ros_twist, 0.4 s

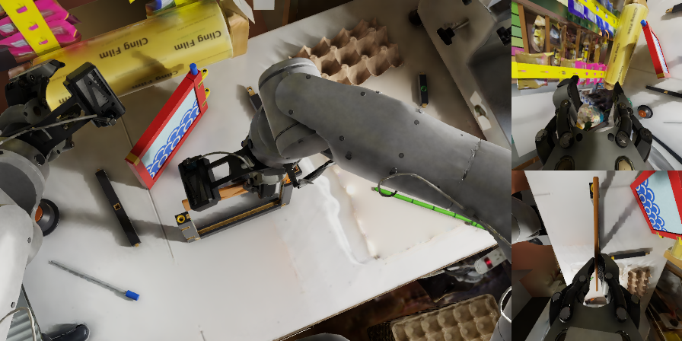R 431 -82 232, 2 27 -96, 100 -7 0, 6. L 600 114 396, 77 -39 -50, -60 -20 -77, 56. Camera 200 2 1063, 28 -12 -95, -39 -92 0

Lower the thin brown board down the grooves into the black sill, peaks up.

right_twist: {linear: {x: -0.001, y: 0.002, z: -0.024}, angular: {x: -0.03, y: 0.00, z: 0.08}}
right_gripper: {position: 0.000}
left_twist: {linear: {x: 0.000, y: 0.000, z: 0.000}, angular: {x: 0.00, y: 0.00, z: 0.00}}
left_gripper: {position: 0.057}
